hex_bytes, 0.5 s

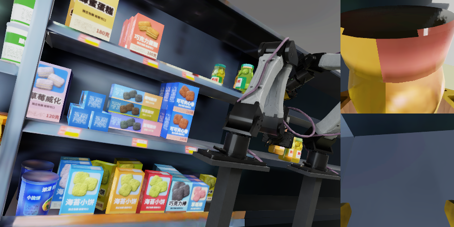R 474 -214 1028, -39 57 72, 89 2 46, 94. L 493 -2 920, 56 17 81, 83 -2 -56, 62. Camera 91, 0 -1 100, 97 -23 0

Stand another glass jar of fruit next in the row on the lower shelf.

80080080080080080000083F8B7A9F7A7809819857
